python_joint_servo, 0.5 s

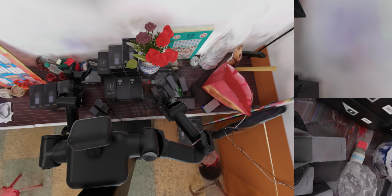R joints 45 -64 -11 -125 -58 37 -7, 300 -338 60, 46 19 -87, 37 -93 -1, 56. L joints -1 12 0 -118 13 37 -2, 587 229 255, 96 -13 -26, -14 -99 -1, 103. Camera 121 -226 1216, 15 -1 -99, -8 -100 0
right.servo_j([0.782, -1.120, -0.195, -2.190, -1.009, 0.654, -0.128])
right.gripper.move(0.056)
left.servo_j([-0.014, 0.217, 0.000, -2.066, 0.220, 0.647, -0.035])
left.gripper.move(0.103)

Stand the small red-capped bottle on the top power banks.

right.servo_j([0.732, -1.110, -0.120, -2.176, -0.987, 0.642, -0.149])
